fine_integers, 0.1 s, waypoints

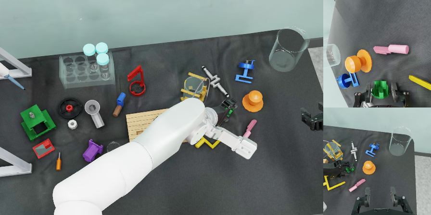R 459 -335 224, 75 16 -65, 21 -98 1, 40. L 563 -175 33, 40 -57 -71, -50 52 -70, 40. Camera 86 69 1083, 44 -5 -90, -11 -99 0
45894,-33539,22445,-27605,-2953,-12813,4025,56258,-17538,3326,-9671,25697,-10874,4040

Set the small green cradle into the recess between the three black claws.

45876,-33506,22496,-27617,-2939,-12799,3975,56267,-17544,3366,-9647,25705,-10892,0
